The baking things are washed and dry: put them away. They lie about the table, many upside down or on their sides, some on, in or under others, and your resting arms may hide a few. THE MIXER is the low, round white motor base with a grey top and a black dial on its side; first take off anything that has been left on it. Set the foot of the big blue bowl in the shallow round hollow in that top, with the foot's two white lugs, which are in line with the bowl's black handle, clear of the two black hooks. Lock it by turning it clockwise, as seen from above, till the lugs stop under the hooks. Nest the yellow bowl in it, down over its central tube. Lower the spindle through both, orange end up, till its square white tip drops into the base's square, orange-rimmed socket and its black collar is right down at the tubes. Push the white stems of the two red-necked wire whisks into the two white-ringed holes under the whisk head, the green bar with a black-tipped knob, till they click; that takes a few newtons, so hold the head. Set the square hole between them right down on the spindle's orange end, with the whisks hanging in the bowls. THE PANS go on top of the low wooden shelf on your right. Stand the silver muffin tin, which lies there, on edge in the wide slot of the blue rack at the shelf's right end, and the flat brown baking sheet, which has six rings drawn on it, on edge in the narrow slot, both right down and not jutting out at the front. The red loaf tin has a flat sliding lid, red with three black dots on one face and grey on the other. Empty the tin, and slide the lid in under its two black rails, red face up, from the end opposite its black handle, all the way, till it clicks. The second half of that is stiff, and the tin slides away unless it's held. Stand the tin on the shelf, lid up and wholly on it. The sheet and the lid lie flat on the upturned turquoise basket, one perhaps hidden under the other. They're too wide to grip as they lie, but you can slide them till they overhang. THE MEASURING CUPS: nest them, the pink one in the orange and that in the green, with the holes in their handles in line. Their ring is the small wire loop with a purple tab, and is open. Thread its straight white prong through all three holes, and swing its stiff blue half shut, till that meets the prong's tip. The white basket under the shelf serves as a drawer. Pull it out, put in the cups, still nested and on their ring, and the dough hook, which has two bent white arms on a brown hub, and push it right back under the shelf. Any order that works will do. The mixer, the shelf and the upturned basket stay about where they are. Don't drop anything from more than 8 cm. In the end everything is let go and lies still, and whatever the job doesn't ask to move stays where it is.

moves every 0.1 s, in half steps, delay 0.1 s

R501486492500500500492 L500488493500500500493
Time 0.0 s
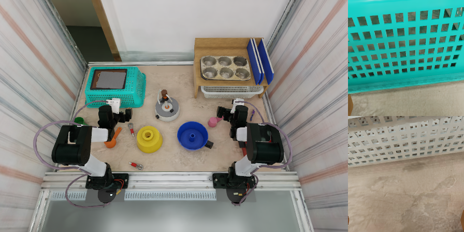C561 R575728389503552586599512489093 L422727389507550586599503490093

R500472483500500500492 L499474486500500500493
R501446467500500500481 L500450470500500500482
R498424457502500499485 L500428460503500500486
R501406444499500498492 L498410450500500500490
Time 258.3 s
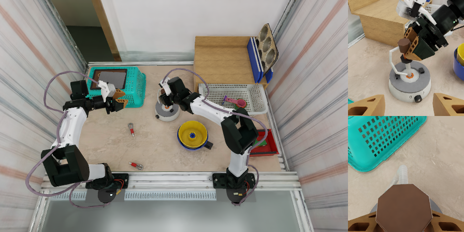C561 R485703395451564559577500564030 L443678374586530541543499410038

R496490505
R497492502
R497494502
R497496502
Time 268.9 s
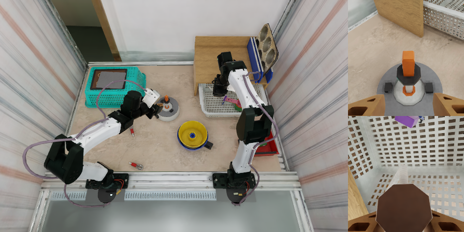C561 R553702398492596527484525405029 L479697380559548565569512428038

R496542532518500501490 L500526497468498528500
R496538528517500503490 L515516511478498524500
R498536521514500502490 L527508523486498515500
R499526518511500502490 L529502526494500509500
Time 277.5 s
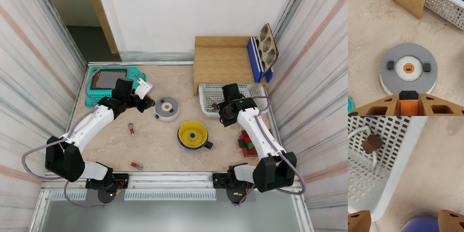C561 R557703362497593537539535415055 L469692379557564551569496428014

R510496446516458478500 L468442464539516472490
R509500454511466482500 L475452469534514475490
R513500463515464479500 L471450467535514477490
R518506470517460475500 L471448464537516476490
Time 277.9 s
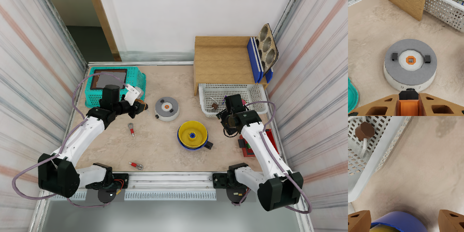C561 R558703354497591542555536425055 L461691374562556555569495428014

R523516471518454470500 L465456456537516476490
R525512484522452469500 L464456457536516478490
R528512507525452467500 L481456464536518481490
R534516522527452466500 L489460468533518484490
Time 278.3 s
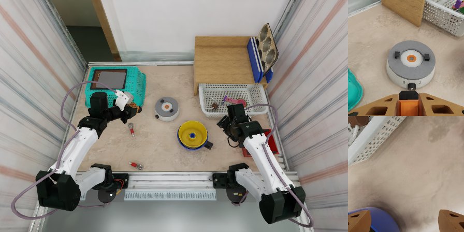C561 R561708348499589546573532440055 L453689368566547558568494427014

R536516538530452463500 L497464475528516487490
R534514550533450464500 L503466480527516490490
R530512562534448465500 L508466487525514494490
R529510570537446466500 L509470489524512495490
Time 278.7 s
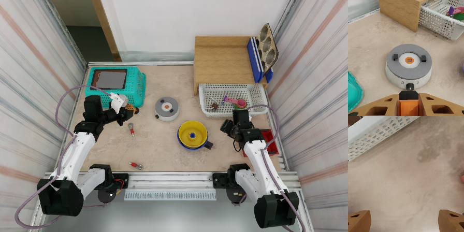C561 R569715350505586551587521456055 L451688366570541558566494425014

R524504574536448468500 L509472491524510495490
R518500571533452471500 L507472492522510496490
R508492566532458476500 L507472492521510495490
R505488558530464480500 L505472496519508496490
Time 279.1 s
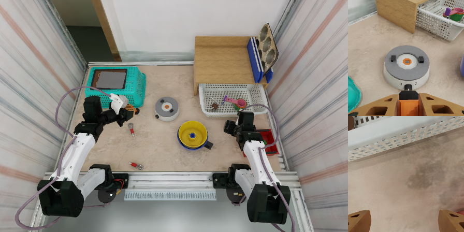C561 R574721357506581559596511475055 L451688365572539558564495424014

R505484551528468484500 L504478499516504498490
R503484545525472487500 L504486502512502499490
R501486539523476488500 L501492502506500498490
R499486536522478489500 L500498503
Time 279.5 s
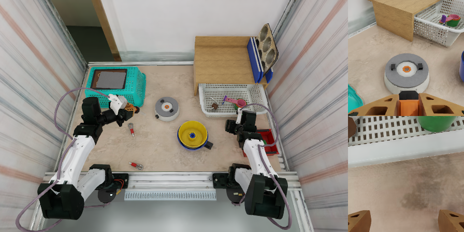C561 R577722362505576564599505487055 L452685364574534558562499422014

R501488532520480490500
R501486532520482493500
R501484529518484494500
R497484527516486495500
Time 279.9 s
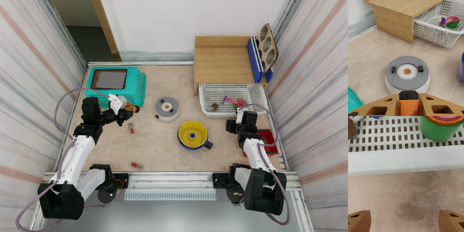C561 R578724364504574567600501493055 L452684365574533559562501421014

R494482522515488497500
R493482518514490499500
R493484515513490501500
R492484513513492501500
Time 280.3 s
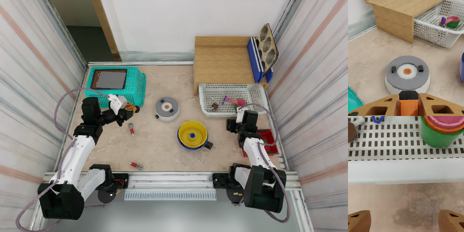C561 R578724366503573569600499496055 L452684365574533559562501421014

R492484513510492500500
R493486510510494500500
R496488508507496500500
R498490504
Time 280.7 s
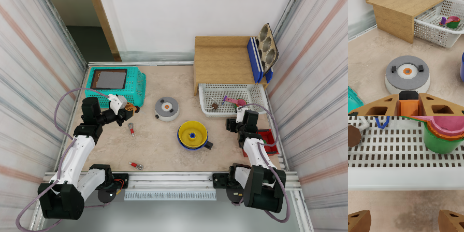C561 R578723367501570571600500499055 L452684365574533559562500422014

R498494501
R500496500
hold
hold
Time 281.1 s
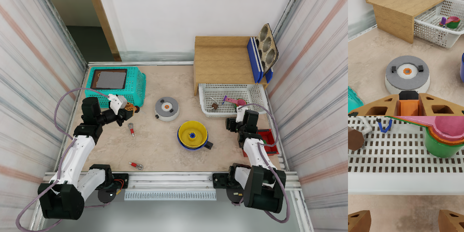C561 R577722367501569572600500499055 L452684365574533559562500422014

hold
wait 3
R502496513502502499500
R506492528504502499500
R507490540504504499500
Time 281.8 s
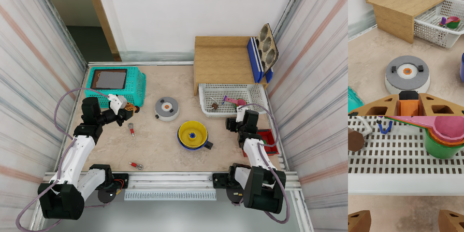C561 R578722368501569573600499499055 L452684365574533559562500422014

R507488547504504499500
R507480560507504500500
R508472571509504499500
R505476578507504500500
